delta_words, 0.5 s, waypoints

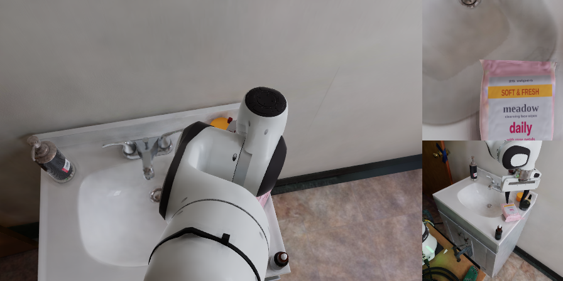R 88 827 319, 0 100 -1, 47 0 88, 84. Camera 949, 0 89 45, 100 0 0

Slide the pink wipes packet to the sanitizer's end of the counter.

R left 31 down 64 away 17 tipaway 0 open 1
